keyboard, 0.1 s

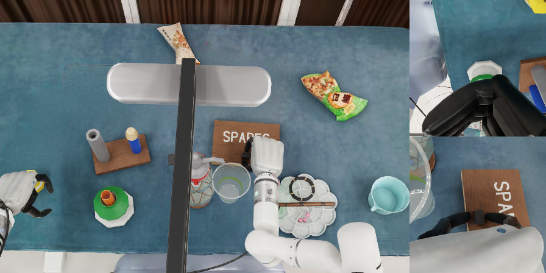R 109 1174 477, -46 84 30, 20 -23 95, 24, tips 1 101 118, -13 123 146, -18 70 92, -34 75 80, -51 77 69. L -362 1061 320, 50 87 1, -2 0 100, 38, tips -1 95 122, 17 129 147, 20 69 88, 37 74 78, 53 77 69. Camera 1209, 0 91 42, 100 0 0

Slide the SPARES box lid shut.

R> d10 r15 s6 z6 L> z6
